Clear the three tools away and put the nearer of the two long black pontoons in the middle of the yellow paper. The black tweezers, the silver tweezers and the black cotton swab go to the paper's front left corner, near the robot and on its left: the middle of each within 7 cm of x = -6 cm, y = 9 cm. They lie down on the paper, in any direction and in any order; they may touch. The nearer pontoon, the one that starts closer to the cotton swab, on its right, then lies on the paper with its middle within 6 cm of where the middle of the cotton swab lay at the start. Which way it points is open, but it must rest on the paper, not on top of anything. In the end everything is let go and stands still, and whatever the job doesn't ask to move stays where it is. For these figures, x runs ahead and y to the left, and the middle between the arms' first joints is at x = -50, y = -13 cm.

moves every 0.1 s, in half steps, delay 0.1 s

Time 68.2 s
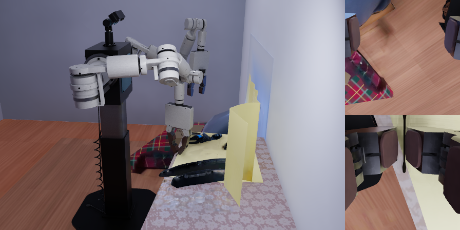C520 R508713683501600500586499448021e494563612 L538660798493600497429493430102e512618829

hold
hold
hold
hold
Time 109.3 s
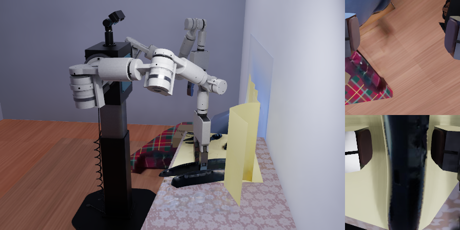C520 R534709633499600500518500402073e490562575 L538660798493600497429493430102e512618829

R500506502
R498504502
hold
hold
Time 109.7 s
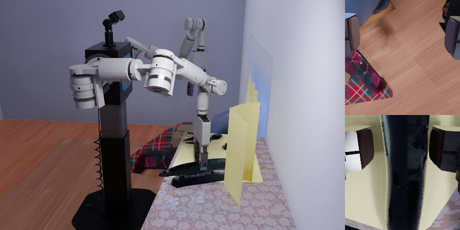C520 R534710633499600500518500402071e490562575 L538660798493600497429493430102e512618829

hold
hold
hold
hold
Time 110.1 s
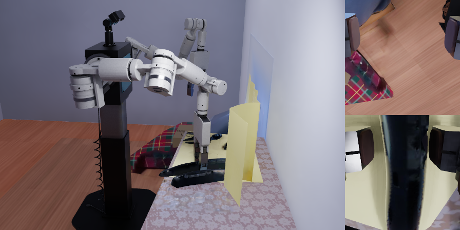C520 R534710633499600500518500402074e490562575 L538660798493600497429493430102e512618829

hold
hold
hold
hold
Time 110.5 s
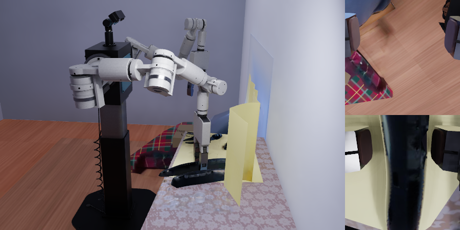C520 R534710633499600500518500402074e490562575 L538660798493600497429493430102e512618829

hold
R500500500500500500505
hold
hold
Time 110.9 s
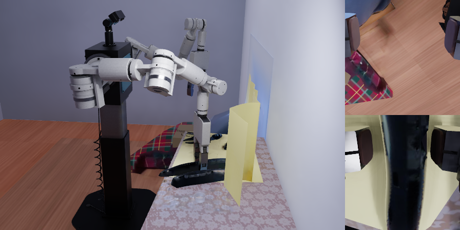C520 R534710633499600500518500402072e490562575 L538660798493600497429493430102e512618829

hold
hold
hold
hold
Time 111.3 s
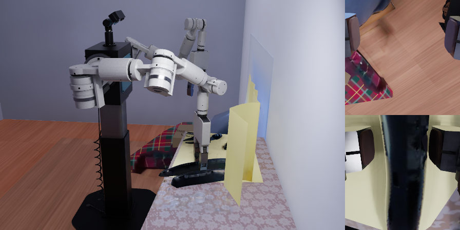C520 R534710633499600500518500402072e490562575 L538660798493600497429493430102e512618829

hold
hold
hold
hold
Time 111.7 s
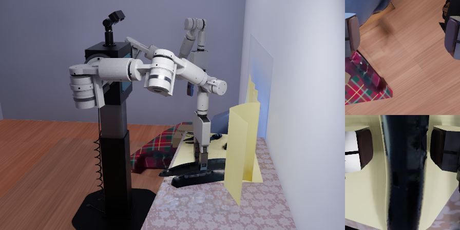C520 R534710633499600500518500402074e490562575 L538660798493600497429493430102e512618829

hold
hold
hold
hold
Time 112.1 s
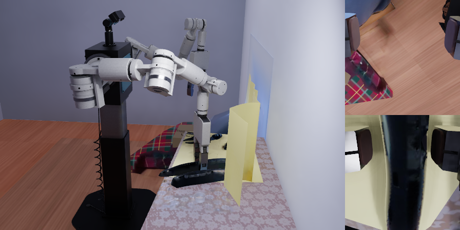C520 R534710633499600500518500402071e490562575 L538660798493600497429493430102e512618829

hold
hold
hold
hold
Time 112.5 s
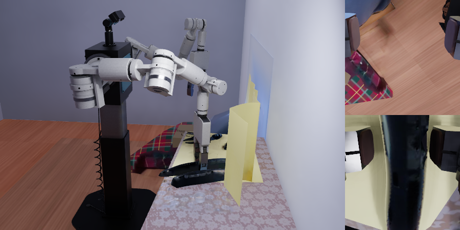C520 R534710633499600500518500402071e490562575 L538660798493600497429493430102e512618829

hold
hold
hold
hold
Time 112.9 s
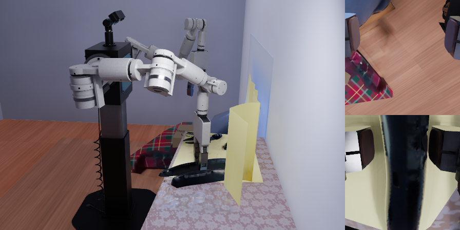C520 R534710633499600500518500402072e490562575 L538660798493600497429493430102e512618829

hold
hold
hold
hold
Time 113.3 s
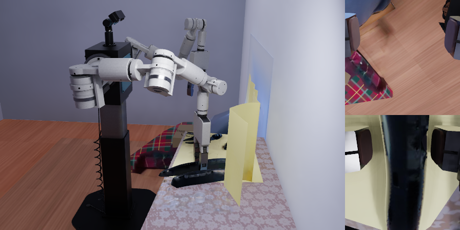C520 R534710633499600500518500402074e490562575 L538660798493600497429493430102e512618829

hold
hold
hold
hold
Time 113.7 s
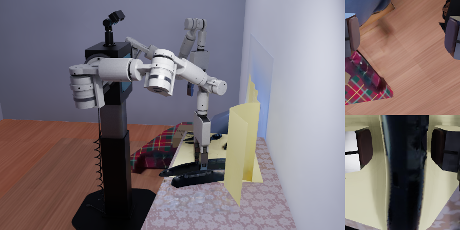C520 R534710633499600500518500402070e490562575 L538660798493600497429493430102e512618829

hold
hold
hold
hold
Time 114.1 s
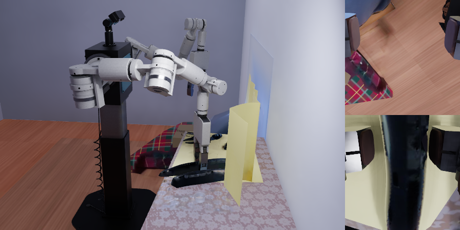C520 R534710633499600500518500402073e490562575 L538660798493600497429493430102e512618829

hold
hold
hold
hold
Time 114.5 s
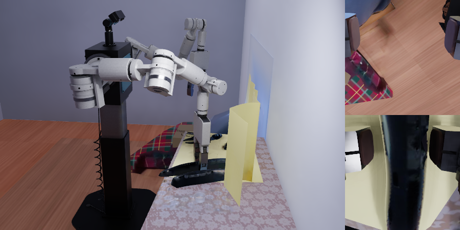C520 R534710633499600500518500402074e490562575 L538660798493600497429493430102e512618829

hold
hold
hold
hold
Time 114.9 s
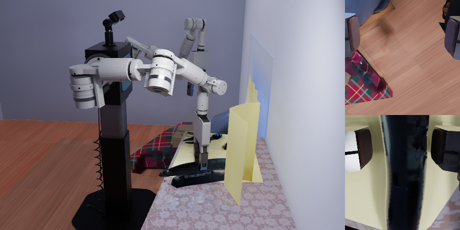C520 R534710633499600500518500402073e490562575 L538660798493600497429493430102e512618829

hold
R500500500500500500505
hold
hold
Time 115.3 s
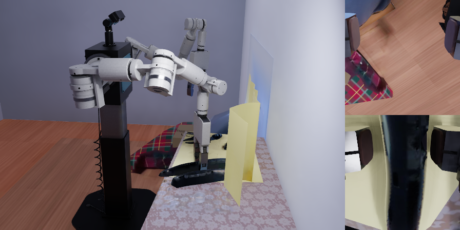C520 R534710633499600500518500402071e490562575 L538660798493600497429493430102e512618829

hold
hold
hold
hold
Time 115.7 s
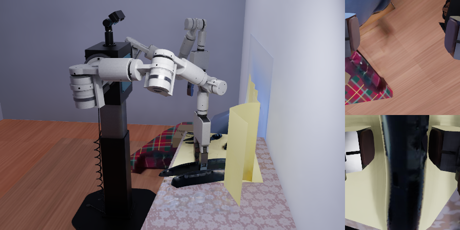C520 R534710633499600500518500402072e490562575 L538660798493600497429493430102e512618829

R500500500500500500476
R500500500500500500475
R500500498500500500505
hold
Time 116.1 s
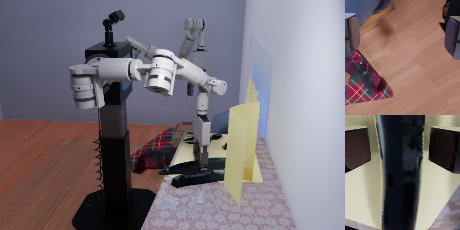C520 R534710633499600500518500402046e490562575 L538660798493600497429493430102e512618829

hold
hold
R500500500500500500507
hold
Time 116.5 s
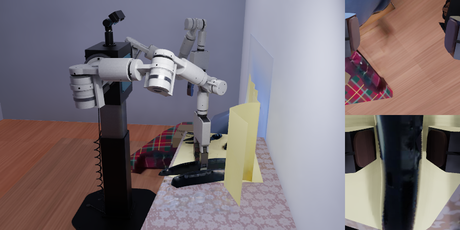C520 R534710633499600500518500402049e490562575 L538660798493600497429493430102e512618829

hold
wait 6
R503462510e495480509
R503388528e482442516
R501372532e478436516
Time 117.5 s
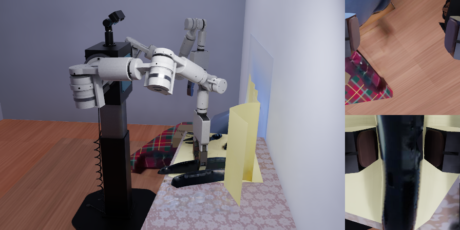C520 R533701635498600499517499402048e489559575 L538660798493600497429493430102e512618829

R504432520e487468509
R503484506
hold
hold
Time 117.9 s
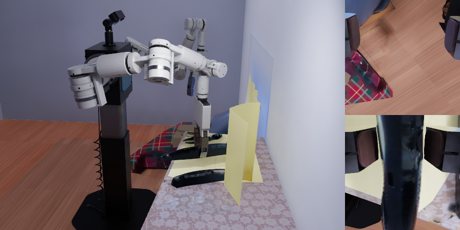C520 R534691638500600500518500402048e487553578 L538660798493600497429493430102e512618829

hold
R503502514498494500500e505502514
R509508549498476500500e517512545
R509516592500456498500e526524578
R505520624500444500500e528534600
R496520635500442502500e525540610
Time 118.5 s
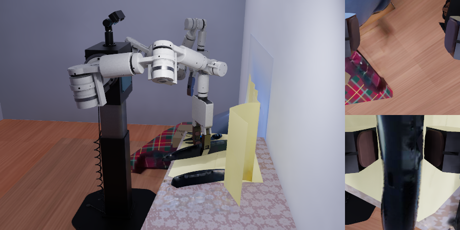C520 R536693651500600499540499408048e491556588 L538660798493600497429493430102e512618829

R487516624500452500500e516536595
R486510582502470500500e508522561
R492504537502488502500e503510526
R501500506
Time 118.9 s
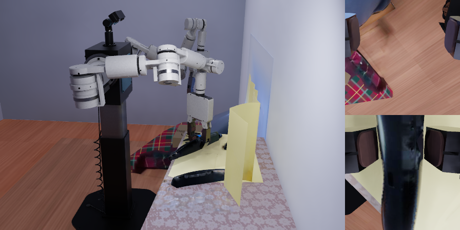C520 R534696672500600500565500424048e494562604 L538660798493600497429493430102e512618829

hold
hold
hold
R500530500e504514504
R500582500e513544507
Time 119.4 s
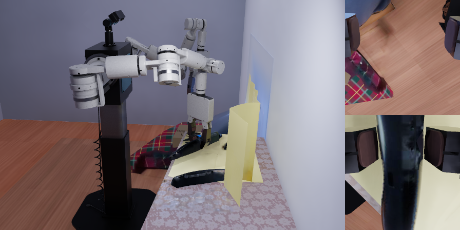C520 R535698671500600500565500424048e495564605 L538660798493600497429493430102e512618829

R496594498e515552509
R494550499e509530505
R498512500
hold
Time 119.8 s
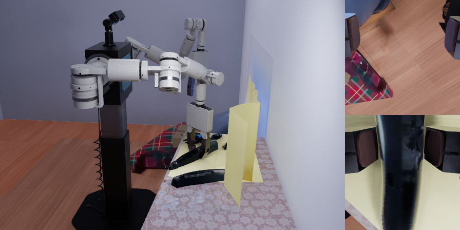C520 R534710671499600500565500424048e496570606 L538660798493600497429493430102e512618829

hold
hold
R500500500500500500531
R500500500500500500531
R500500500500500500510
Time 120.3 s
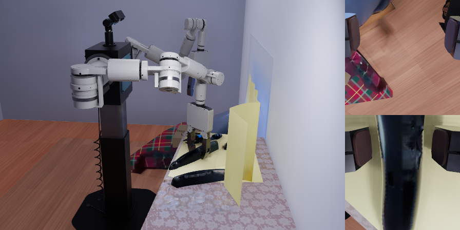C520 R534710671500600500565500424073e496570606 L538660798493600497429493430102e512618829

hold
hold
hold
hold
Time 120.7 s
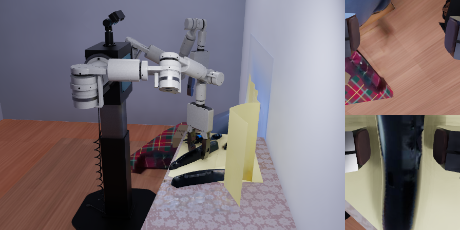C520 R534710671500600500565500424075e496570606 L538660798493600497429493430102e512618829

hold
hold
hold
hold
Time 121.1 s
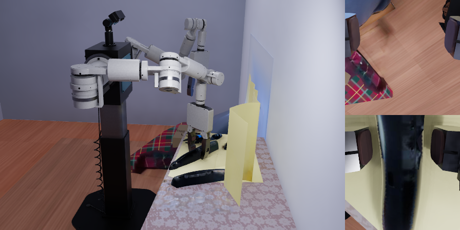C520 R534710671500600500565500424077e496570606 L538660798493600497429493430102e512618829

hold
hold
hold
hold
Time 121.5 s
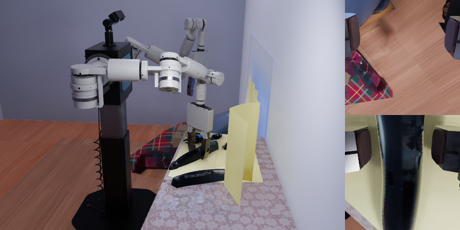C520 R534710671500600500565500424078e496570606 L538660798493600497429493430102e512618829

hold
hold
hold
hold
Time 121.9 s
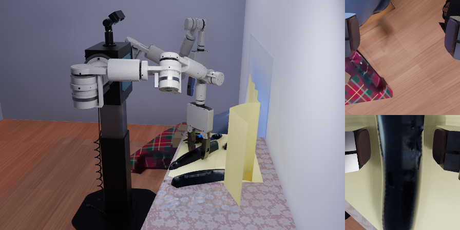C520 R534710671500600500565500424074e496570606 L538660798493600497429493430102e512618829

hold
hold
hold
hold
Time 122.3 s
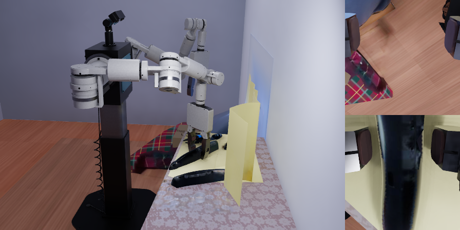C520 R534710671500600500565500424074e496570606 L538660798493600497429493430102e512618829

hold
hold
hold
R500500500500500500505
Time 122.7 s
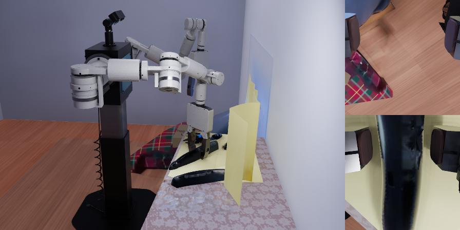C520 R534710671500600500565500424076e496570606 L538660798493600497429493430102e512618829

hold
hold
R500500500500500500505
hold
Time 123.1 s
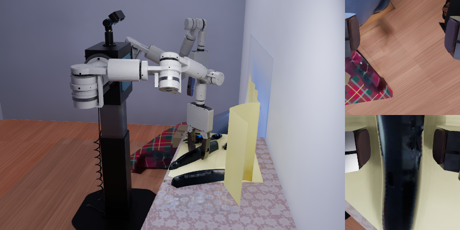C520 R534710671500600500565500424077e496570606 L538660798493600497429493430102e512618829

hold
hold
hold
hold
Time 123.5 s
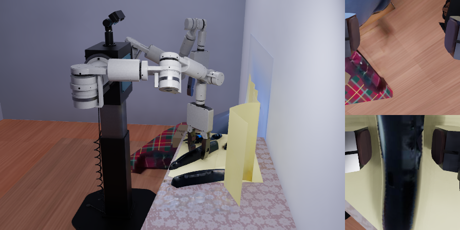C520 R534710671500600500565500424075e496570606 L538660798493600497429493430102e512618829

hold
hold
hold
R500500500500500500505
